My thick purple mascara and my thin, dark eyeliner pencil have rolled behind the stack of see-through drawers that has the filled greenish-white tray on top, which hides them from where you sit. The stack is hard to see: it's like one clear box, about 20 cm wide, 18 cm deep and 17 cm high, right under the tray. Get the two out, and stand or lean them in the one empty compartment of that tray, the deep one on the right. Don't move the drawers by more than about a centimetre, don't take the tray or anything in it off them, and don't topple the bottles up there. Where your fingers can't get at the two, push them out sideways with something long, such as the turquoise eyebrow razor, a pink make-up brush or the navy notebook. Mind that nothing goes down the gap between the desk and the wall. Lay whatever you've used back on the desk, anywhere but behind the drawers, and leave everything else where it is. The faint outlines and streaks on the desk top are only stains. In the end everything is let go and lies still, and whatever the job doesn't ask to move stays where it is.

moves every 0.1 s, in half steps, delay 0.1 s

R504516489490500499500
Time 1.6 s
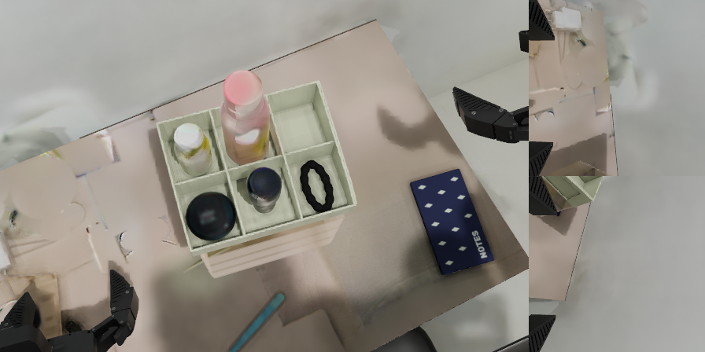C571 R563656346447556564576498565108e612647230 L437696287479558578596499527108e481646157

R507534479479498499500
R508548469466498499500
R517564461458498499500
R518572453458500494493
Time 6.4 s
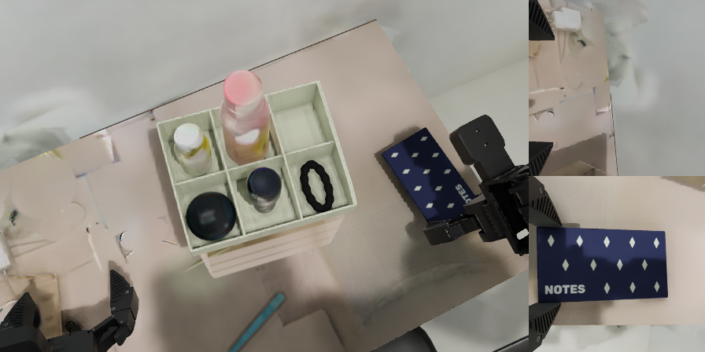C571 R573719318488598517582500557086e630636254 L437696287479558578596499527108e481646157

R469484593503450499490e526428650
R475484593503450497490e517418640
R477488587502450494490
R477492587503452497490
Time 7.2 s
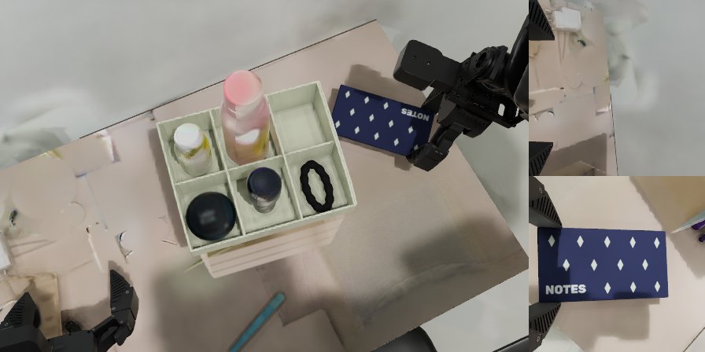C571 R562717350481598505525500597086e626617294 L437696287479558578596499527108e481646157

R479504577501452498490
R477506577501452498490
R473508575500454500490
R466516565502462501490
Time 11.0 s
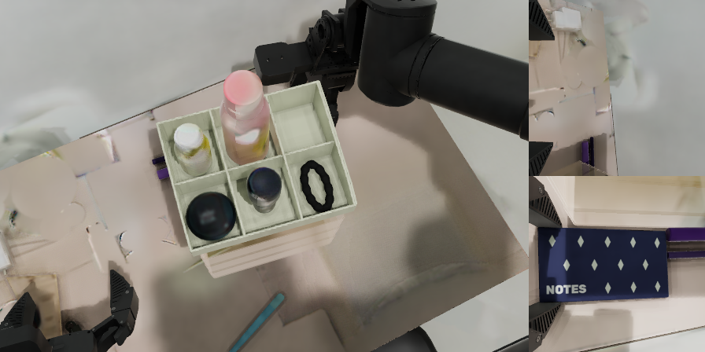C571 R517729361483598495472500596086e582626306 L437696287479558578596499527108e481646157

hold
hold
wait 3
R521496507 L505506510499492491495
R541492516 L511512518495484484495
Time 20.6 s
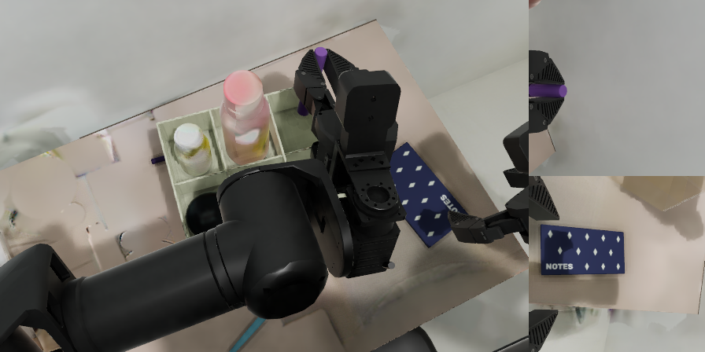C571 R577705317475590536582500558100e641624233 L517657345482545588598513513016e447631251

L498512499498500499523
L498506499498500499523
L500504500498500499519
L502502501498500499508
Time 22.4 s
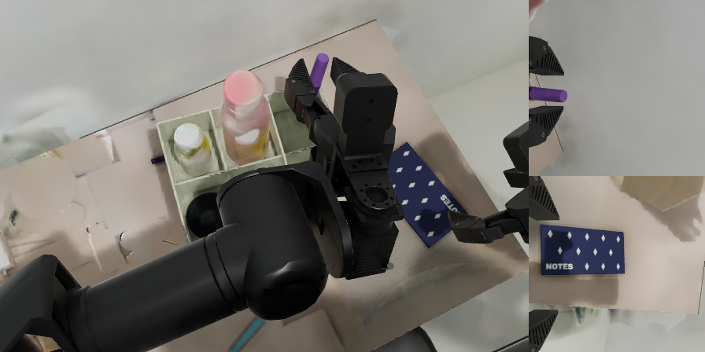C571 R577705317475590536582500558100e641624233 L518654346482547586598514513037e447631251

L467370529490502480492e473456525
L420390537486494472487e453460508
L393428536482488466491
L372500529478480470494
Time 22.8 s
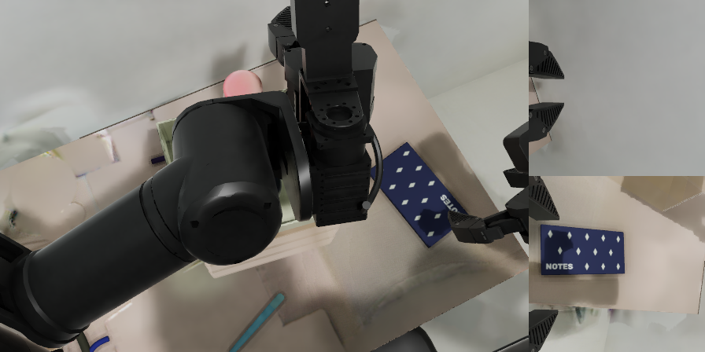C571 R577705317475590536582500558100e641624233 L506637351491560579599496514025e442625253

L374544525480474472500
L377582516475472473500
L377582514475474475500
L382584511475470473500
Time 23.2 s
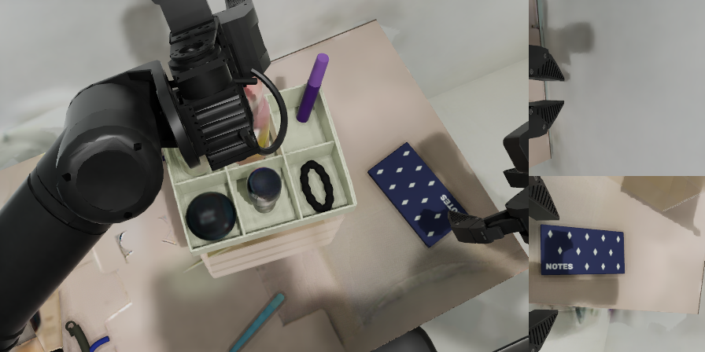C571 R577705317475590536582500558100e641624233 L482648355492574567593481532024e433626247

L388584507475466473500
L415586495476462471500
L432582490478460472500
L458582482477460473500e511520491
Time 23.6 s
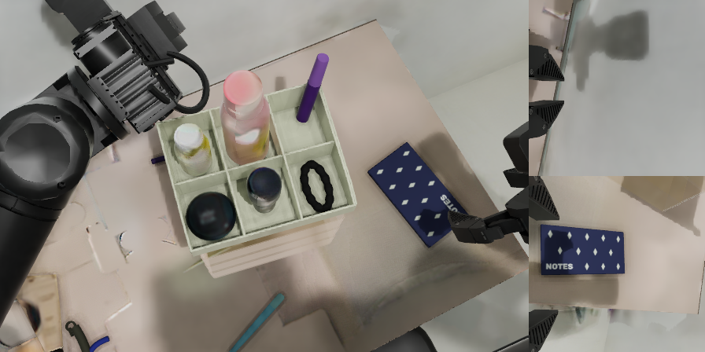C571 R577705317475590536582500558100e641624233 L464665355493585552576471558024e432629243

L467576479479458474500
L481572475481458475500
L486572472479456474500
L488570473479456474500
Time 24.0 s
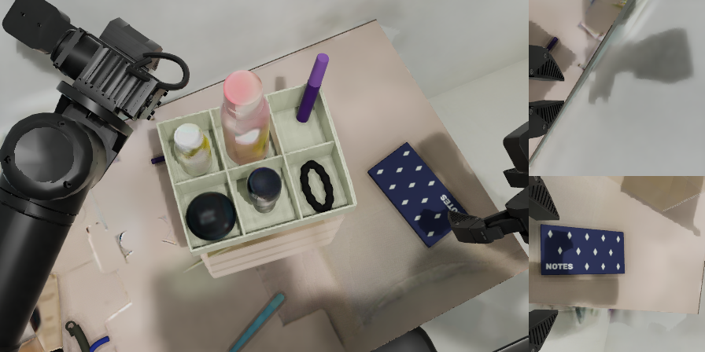C571 R577705317475590536582500558100e641624233 L458679351495593538549469582024e436633241

L489568475481458475500e520512503
L488570473481458475500e514506503
L487568475480458477500
L489568475481458475500
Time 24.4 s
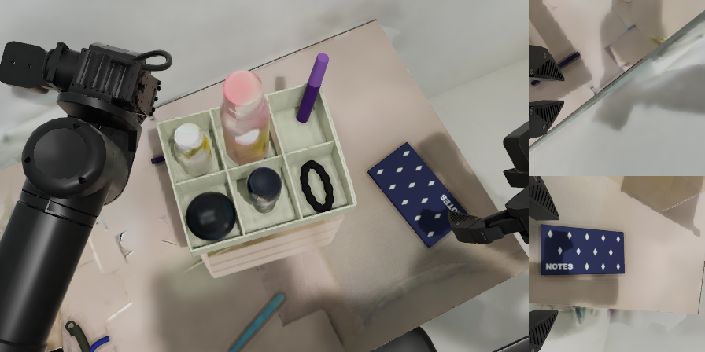C571 R577705317475590536582500558100e641624233 L456693346503597525516475595024e441636242

L489568471479456474500
L487572470479456474500e515498511
L490576473479456474500e511494516
L493578483485466482500
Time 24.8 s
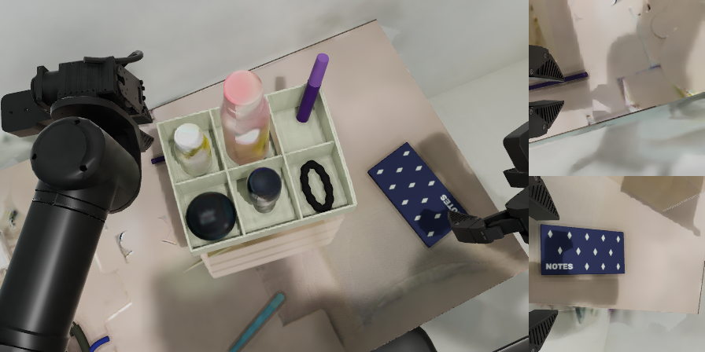C571 R577705317475590536582500558100e641624233 L454707340516598514482489598024e446637244

L508578490489476484500
L511562491491486489500
L506544494496492494500
L504518501e496492507
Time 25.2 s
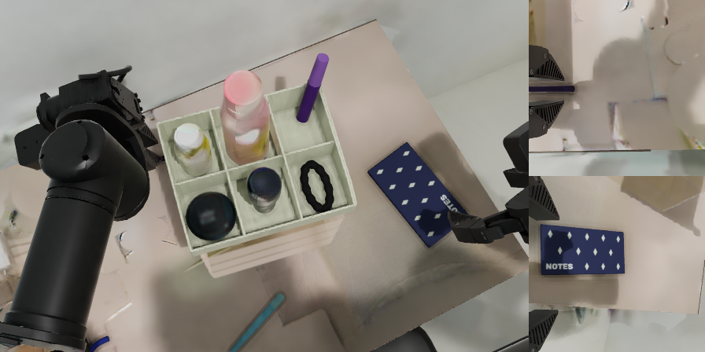C571 R577705317475590536582500558100e641624233 L456720339522597511470496595024e450637247

L503504499e490492505
L494498500
L499496502
hold
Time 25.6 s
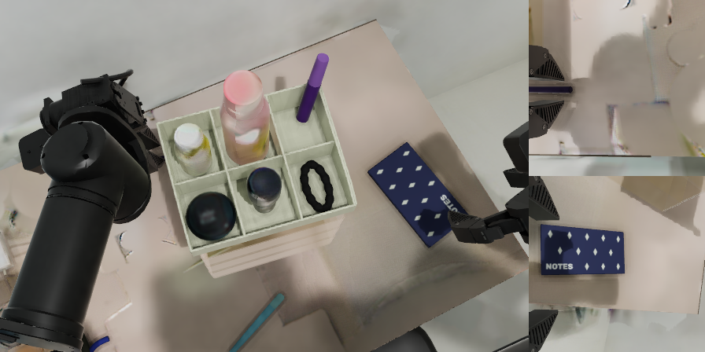C571 R577705317475590536582500558100e641624233 L456721339522597511470496595024e450636248

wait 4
L502512501
L506526502498498499500
L508532501
L506528500
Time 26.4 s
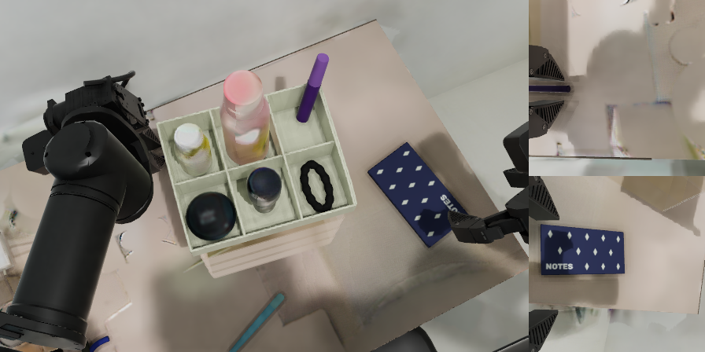C571 R577705317475590536582500558100e641624233 L457724339522597511469497595024e451635249

L503518499
L503508499e494490506
L502504501500502500476e490490505
L493502502501502503476
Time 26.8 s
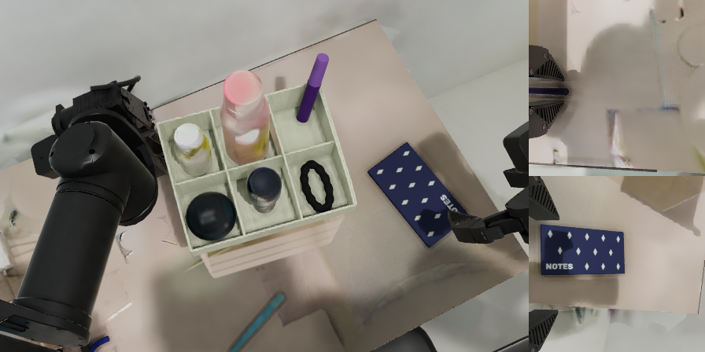C571 R577705317475590536582500558100e641624233 L458727339523597510469497595016e452634251

L497502501500500500484
L498502499500500500492
L501502498500500500492
L501502498500500500492
